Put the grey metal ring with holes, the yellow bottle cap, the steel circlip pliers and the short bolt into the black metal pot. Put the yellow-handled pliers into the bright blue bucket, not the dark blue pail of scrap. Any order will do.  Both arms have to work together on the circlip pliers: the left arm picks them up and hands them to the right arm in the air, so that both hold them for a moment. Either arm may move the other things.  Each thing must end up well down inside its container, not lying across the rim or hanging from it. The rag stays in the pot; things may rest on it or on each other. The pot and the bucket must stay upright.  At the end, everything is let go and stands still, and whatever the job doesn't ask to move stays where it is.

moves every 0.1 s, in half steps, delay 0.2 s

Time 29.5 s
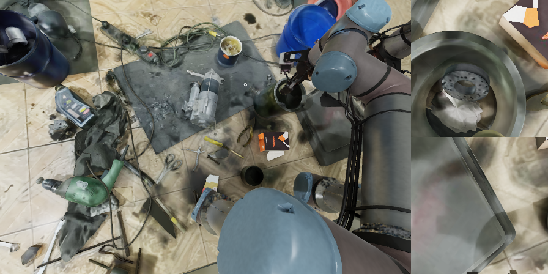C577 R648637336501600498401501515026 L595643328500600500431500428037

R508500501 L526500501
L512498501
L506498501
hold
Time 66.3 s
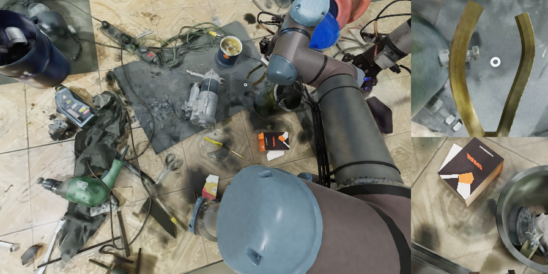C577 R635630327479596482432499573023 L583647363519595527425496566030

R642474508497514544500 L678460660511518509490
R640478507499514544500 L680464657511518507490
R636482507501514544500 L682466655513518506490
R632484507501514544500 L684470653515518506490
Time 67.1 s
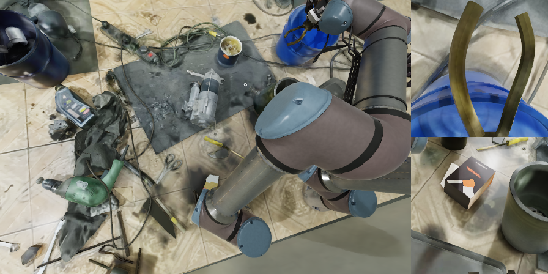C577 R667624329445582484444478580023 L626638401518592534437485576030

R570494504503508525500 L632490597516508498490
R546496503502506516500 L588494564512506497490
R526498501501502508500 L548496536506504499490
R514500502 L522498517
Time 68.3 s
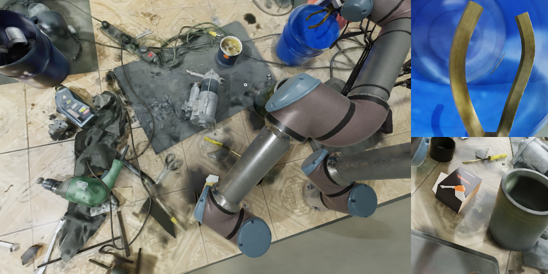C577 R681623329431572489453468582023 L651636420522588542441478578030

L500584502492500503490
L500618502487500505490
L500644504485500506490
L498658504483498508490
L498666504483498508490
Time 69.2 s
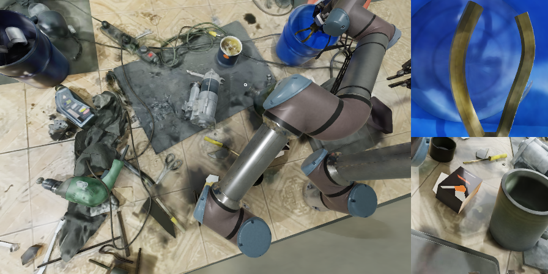C577 R681623329431572488453468582023 L651663421518593533442483580030

L498616504487500505490
L496590502490500503490
L496572502492500503490
L496548502
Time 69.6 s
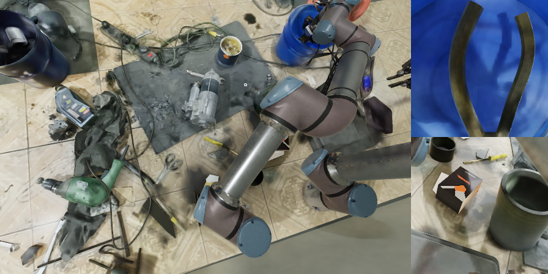C577 R681623329431572488453468582023 L651680421515595527443486581030

L498530502
L498518502
L498508500
L498504500
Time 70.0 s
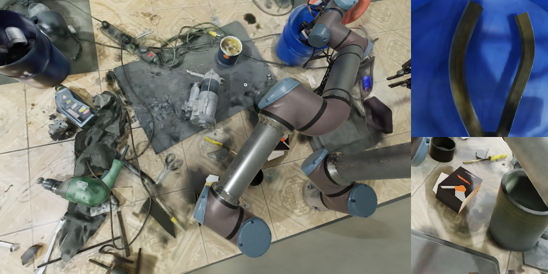C577 R681623329431572488453468582023 L651687421514596524443488581030

hold
hold
hold
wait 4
L498498500500500500518
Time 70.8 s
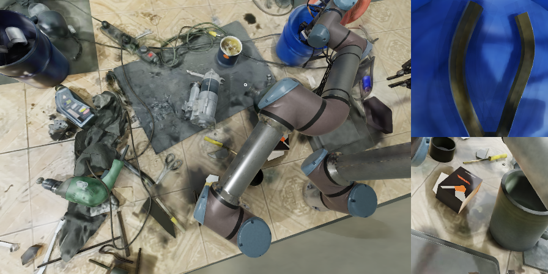C577 R681623329431572488453468582023 L651688421514596524443488581030

L500496500500500500518
L500494500500500500518
L500494500500500500518
L500472500504500498518
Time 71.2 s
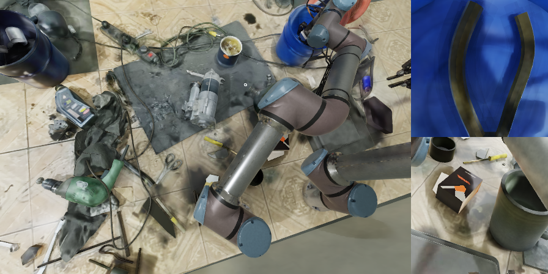C577 R681623329431572488453468582023 L651688421514596524443488581030

L500450500506500497500
L500404498511500495500
L500366498515500494500
L500334496517500492500
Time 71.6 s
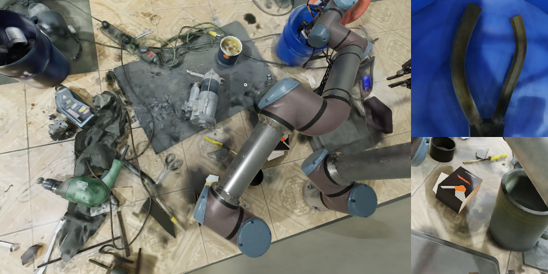C577 R681623329431572488453468582023 L650687421514596524443488581048

L502312496521500492500
L503304494521500492500
L503302494521500492500
L503318494519500492500
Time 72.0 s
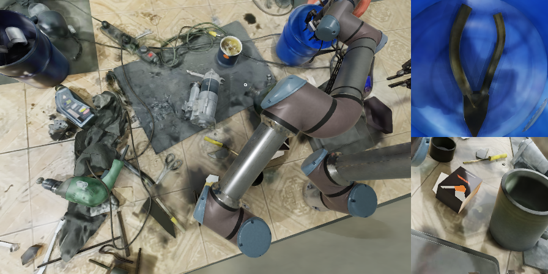C577 R681623329431572488453468582023 L650669421517594531442484580048

L503334494517500492500
L501366494515500494500
L500392496513500495500
L502424498508500497500
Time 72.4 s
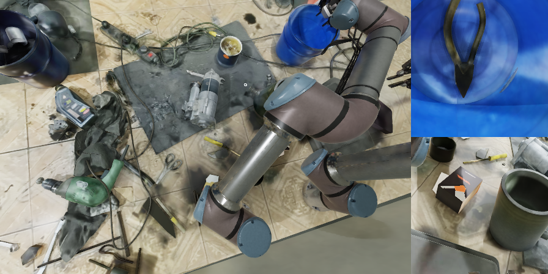C577 R681623329431572488453468582023 L650647421520590538442480579048

L502450498
L502470498
L502480498
L502486498
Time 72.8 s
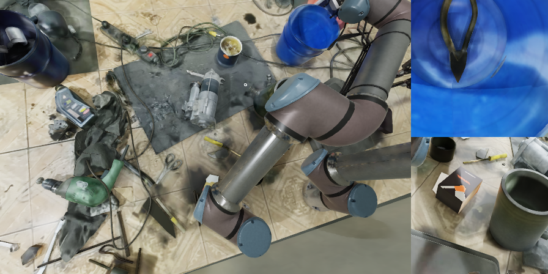C577 R681623329431572488453468582023 L650638420521589541441478578048

L504490498
L504492498
L504492500
L502494500
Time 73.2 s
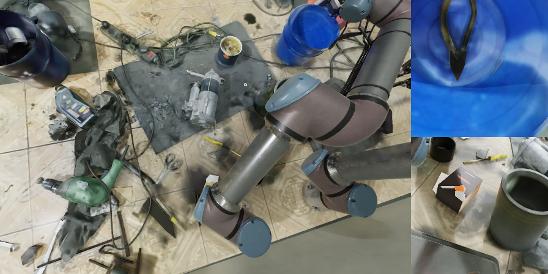C577 R681623329431572488453468582023 L650637420521588542441478578048

L502494500
hold
hold
hold
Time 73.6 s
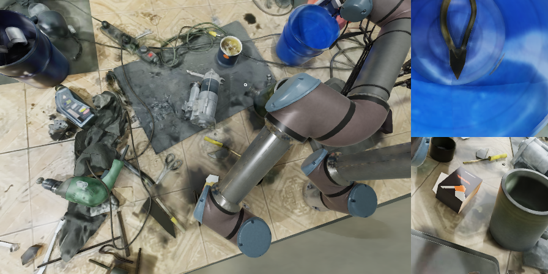C577 R681623329431572488453468582023 L650636420521588542441478578048

hold
hold
hold
hold
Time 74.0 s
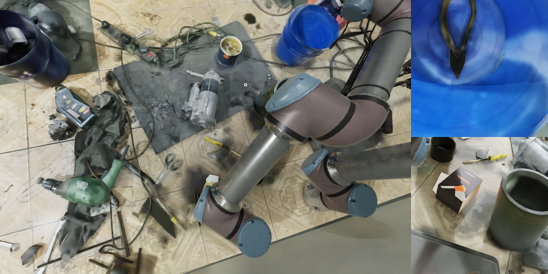C577 R681623329431572488453468582023 L650636420521588542441478578048

hold
hold
hold
hold
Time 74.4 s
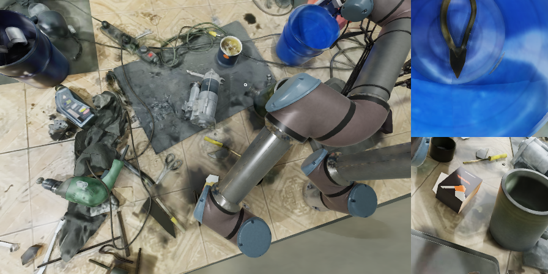C577 R681623329431572488453468582023 L650635420522588542441477578048

hold
hold
hold
hold
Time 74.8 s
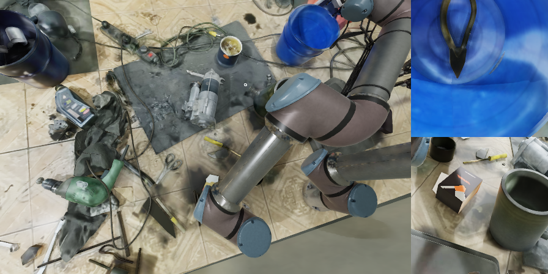C577 R681623329431572488453468582023 L651635420522588542441477578048

done
